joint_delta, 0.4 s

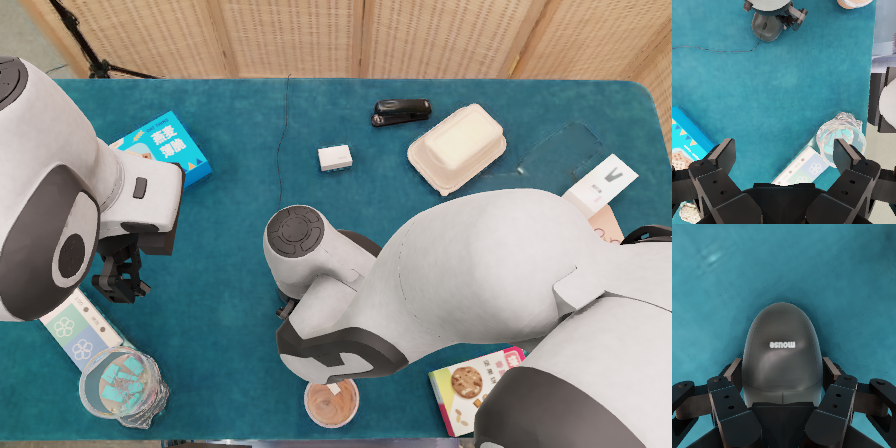R joints 15 21 23 -143 -24 160 133, 343 57 13, -1 0 -100, -87 49 0, 64. L joints -1 -40 0 -155 0 113 44, 324 245 290, -3 -1 -100, -100 -1 3, 85. Camera 148 4 886, 36 1 -93, 4 -100 1

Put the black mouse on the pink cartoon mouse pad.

R453439558484567460448460
